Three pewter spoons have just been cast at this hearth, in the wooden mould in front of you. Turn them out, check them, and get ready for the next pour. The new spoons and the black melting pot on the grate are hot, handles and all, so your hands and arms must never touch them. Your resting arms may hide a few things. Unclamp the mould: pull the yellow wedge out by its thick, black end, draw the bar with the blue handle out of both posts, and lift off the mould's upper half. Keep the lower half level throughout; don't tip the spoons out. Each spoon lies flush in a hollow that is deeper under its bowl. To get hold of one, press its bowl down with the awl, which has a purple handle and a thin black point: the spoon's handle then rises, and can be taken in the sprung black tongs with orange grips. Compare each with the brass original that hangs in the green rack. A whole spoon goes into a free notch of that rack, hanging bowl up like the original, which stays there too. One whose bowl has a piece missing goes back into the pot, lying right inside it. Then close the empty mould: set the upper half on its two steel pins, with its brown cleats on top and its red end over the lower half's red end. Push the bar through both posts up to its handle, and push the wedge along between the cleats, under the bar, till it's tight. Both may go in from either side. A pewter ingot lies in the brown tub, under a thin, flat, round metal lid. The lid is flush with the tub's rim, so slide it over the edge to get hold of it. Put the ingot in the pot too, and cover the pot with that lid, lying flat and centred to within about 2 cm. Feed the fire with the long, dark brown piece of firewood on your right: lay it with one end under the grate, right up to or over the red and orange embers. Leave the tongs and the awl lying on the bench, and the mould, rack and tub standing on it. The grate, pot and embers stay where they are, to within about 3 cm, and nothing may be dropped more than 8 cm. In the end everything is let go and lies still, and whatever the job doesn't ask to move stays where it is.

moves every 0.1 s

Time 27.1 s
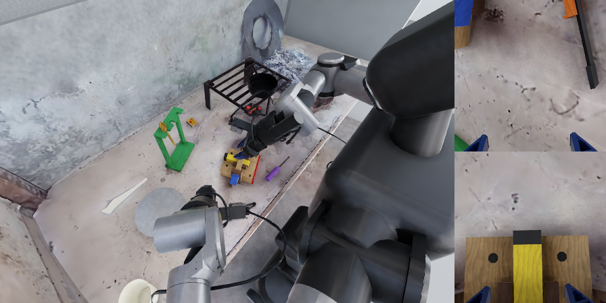C554 R510660362448584517531500595046e586602402 L487660311507586551503551414051e498579215

L509503513507476480500e505528492
L510502514507477480500e505528494
L510501515506478479500e505528496
L512501516505480479500e504527498
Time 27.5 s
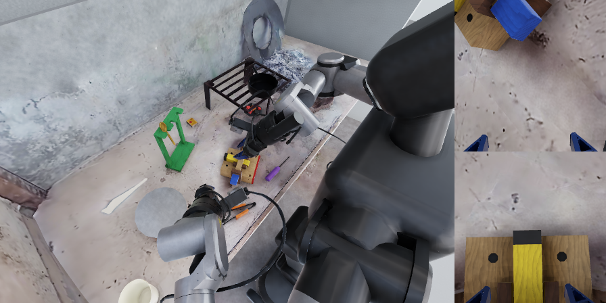C554 R510660362448584517531500595046e586602402 L493661318513577563553549430051e500592212

L513501517505482480500e504526500
L513501517505484480500e504525500
L513500517505486481500e504524502
L513499516504487481500e504522503
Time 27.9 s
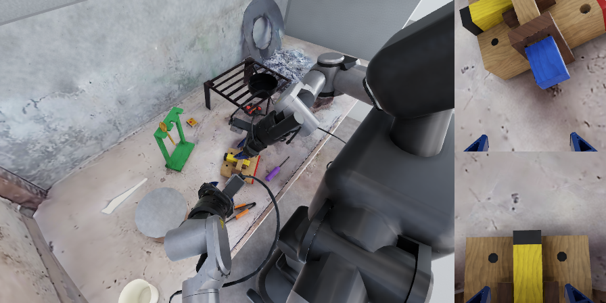C554 R510660362448584517531500595046e586602402 L498662325518568571579533448051e502602213

L513498515503488482500e504521503
L512498515503490484500e503519504
L512498514502492486500e502517505
L511498513502492487500e502515505
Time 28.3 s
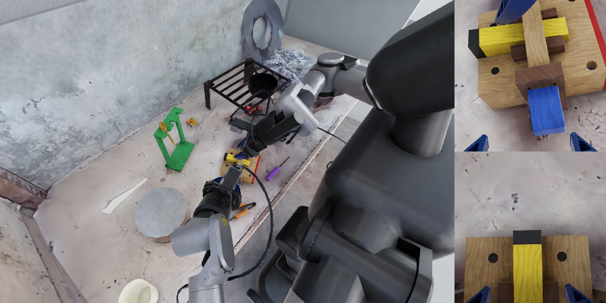C554 R510660362448584517531500595046e586602402 L503661330522561576591516461051e503609214

L510498511502494489500e502513504
L509498509501496490500e502511504
L506498507501496492500e501508503
L504499505501497495500e501506502
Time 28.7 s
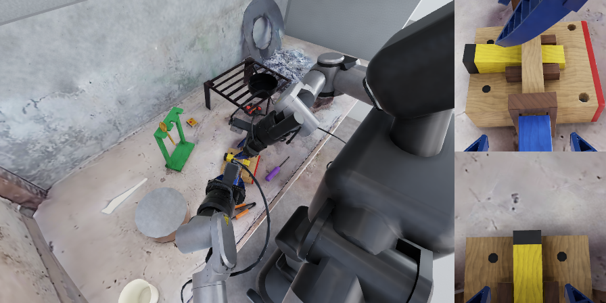C554 R510660362448584517531500595046e586602402 L506660334525556579595503468051e504613216

L503500503500499497500e501504501
Le500502501
hold
hold
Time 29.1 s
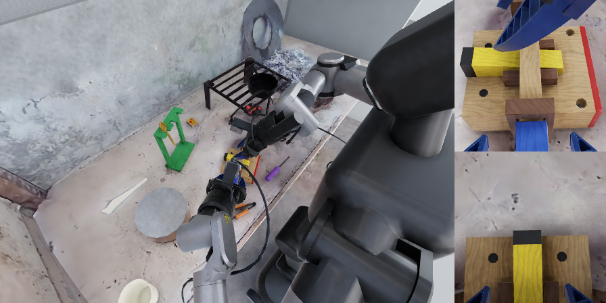C554 R510660362448584517531500595046e586602402 L507660335525556579595501469051e504615216

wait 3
R495503501501501502500 L501504504
R491507503501501504500 L502508507
R490510501501500504495 L503509509501500500495
R491511502501500504495 L503509509501499500495
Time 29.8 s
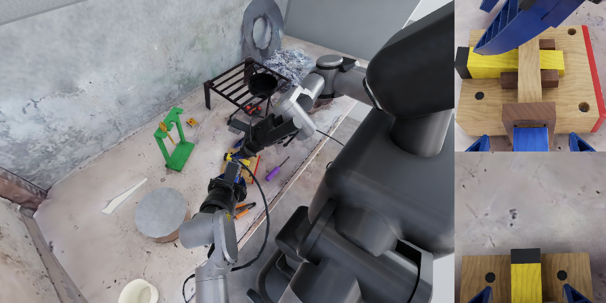C554 R506662363443580519531500595043e586604401 L508663337525555579595500469049e504618218

R490510502501500504500 L503510508500499500494
R491511503501500504500 L503511507
R491511502501500505500 L501511506
R492512502501500504500 L501511504
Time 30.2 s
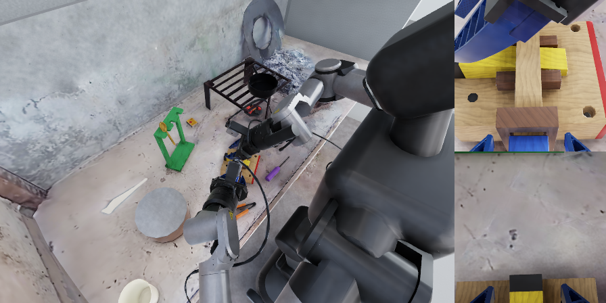C554 R502665365437575520531500595042e587607401 L509667340525556579595500470045e504621221

R493513501501500504500 L500511502
R493512501502500505500 L500512501
R496514500 L500507501
R497515499 L500502501
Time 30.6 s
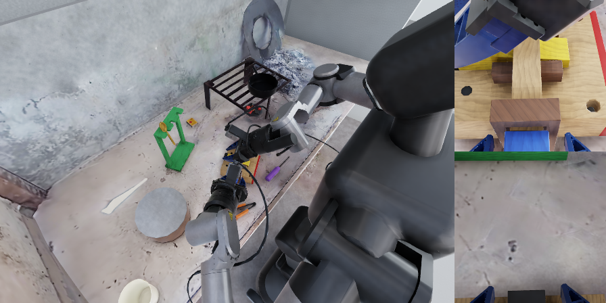C554 R499670366433571522531500595042e588611400 L509671340525556579595500470045e505624221

R498514499 L499499501501500501460
R500514499 L499499500500500500460
R500509499 L499500500500500500469
R500504499 L499500500500500500475
